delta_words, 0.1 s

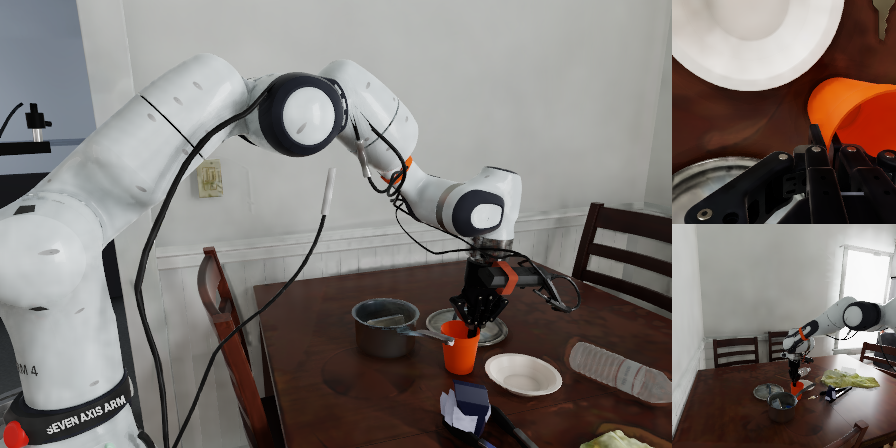R 278 455 831, -12 99 -3, -95 -12 -28, 7. Camera 527, -1 24 97, 100 3 0

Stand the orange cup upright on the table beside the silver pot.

R left 3 up 1 near 2 tipaway 0 close 7
